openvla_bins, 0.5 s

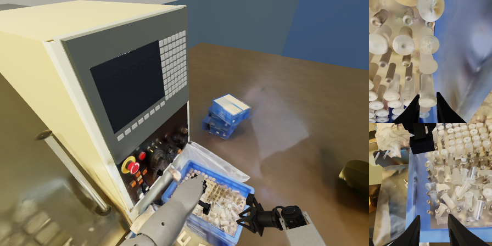R 235 404 767, -71 33 63, 53 -33 78, 31. L 5 414 905, -24 74 63, -45 49 -74, 19. Base. Camera 1049, -3 -76 -65

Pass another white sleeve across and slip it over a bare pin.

128 128 128 128 128 128 90 128 131 132 122 126 130 36 128 128 128
